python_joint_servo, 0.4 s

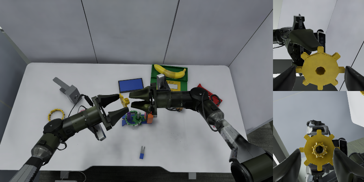R joints 23 100 -72 90 67 -4, 299 36 337, -1 99 -12, -28 -12 -95, 43. L joints -9 71 -38 69 -57 107, 287 79 334, 48 -87 -3, 82 47 -32, 67. Camera 17 27 952, 46 0 -89, 3 -100 2
right.servo_j([0.407, 1.738, -1.262, 1.577, 1.167, -0.074])
right.gripper.move(0.043)
left.servo_j([-0.158, 1.247, -0.663, 1.211, -0.989, 1.874])
left.gripper.move(0.067)

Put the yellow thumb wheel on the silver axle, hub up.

right.servo_j([0.440, 1.756, -1.264, 1.604, 1.124, -0.079])
right.gripper.move(0.042)
left.servo_j([-0.158, 1.247, -0.664, 1.210, -0.988, 1.874])
left.gripper.move(0.027)
